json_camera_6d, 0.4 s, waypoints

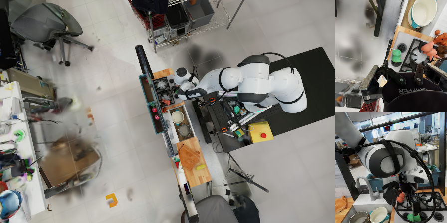R 91 -201 1195, 0 16 99, -81 58 -9, 78. Camera 1360, 0 -16 -99
{"arm": {"position": [0.091, -0.201, 1.195], "rotation": [0.590, 0.797, -0.130, -0.808, 0.582, -0.095], "gripper": 0.078}}

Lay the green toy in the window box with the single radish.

{"arm": {"position": [0.090, -0.197, 1.237], "rotation": [0.596, 0.793, -0.127, -0.803, 0.589, -0.091], "gripper": 0.057}}
